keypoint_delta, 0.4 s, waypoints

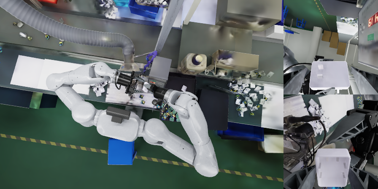R 27 661 109, -70 58 42, -47 -82 33, 37. L 13 663 111, 93 21 -32, 27 21 94, 63. Camera 1142, 0 100 10, 100 0 0

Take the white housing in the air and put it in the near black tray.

R554490484506497507529525515 L470487507488516488514506535
